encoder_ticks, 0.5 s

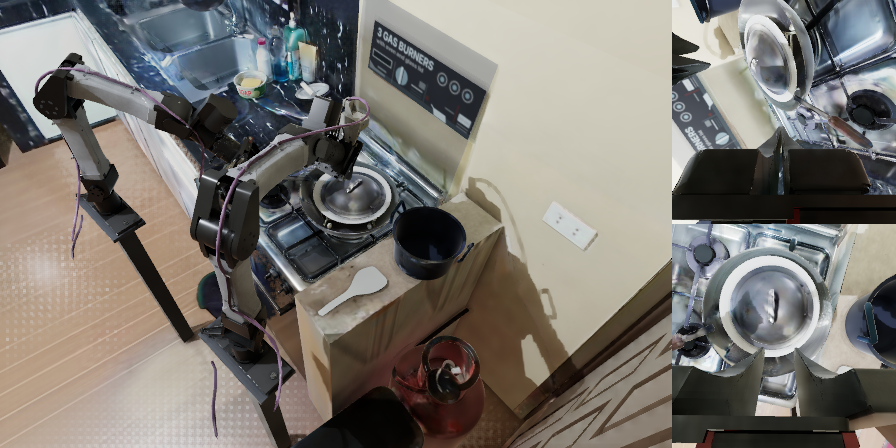R joints 17 94 81 -31 9 10, 430 -200 193, 73 5 -69, 6 -100 -1, 34. L joints -48 93 69 -18 5 95, 325 -26 175, 43 -61 -67, -38 55 -74, 0. Camera -155 -727 926, 47 44 -77, 69 -73 0
2242,3121,2971,1698,2150,2160,34,1496,3110,2828,1849,2100,3124,0

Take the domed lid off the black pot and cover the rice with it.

2245,3098,2952,1728,2134,2166,34,1496,3110,2828,1849,2100,3124,0
